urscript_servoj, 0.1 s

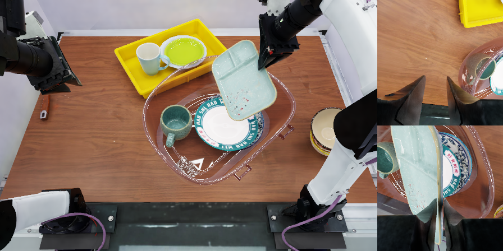R joints 13 102 115 -81 -14 3, 338 -184 253, 28 30 -91, 25 -94 -24, 8. L joints 2 69 82 -68 5 -23, 267 288 263, 57 -6 -82, 31 -91 28, 29. Camera -122 4 722, 51 1 -86, 0 -100 -1
servoj([0.2227, 1.7858, 2.0011, -1.4185, -0.2401, 0.0508]) # right
rq_move(232) # right
servoj([0.0283, 1.2011, 1.4370, -1.1861, 0.0802, -0.3999]) # left
rq_move(169) # left

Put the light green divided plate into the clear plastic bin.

servoj([0.3411, 1.7068, 1.6581, -1.2397, -0.3000, -0.1347]) # right
rq_move(255) # right
rq_move(172) # left
